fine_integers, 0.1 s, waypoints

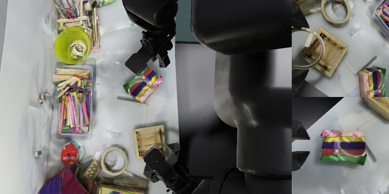R 140 -131 95, -9 7 -99, 78 -62 -11, 25. L 125 199 93, 23 -24 -94, -71 -70 0, 86. Camera 171 161 1131, 1 -15 -99, -100 -5 0
14042,-13088,9532,-27401,-13188,717,2533,12524,19894,9277,27393,-11422,4726,8631

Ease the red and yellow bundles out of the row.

14103,-12986,8132,-27424,-13168,763,2450,12427,21846,9696,27411,-11400,4808,7180
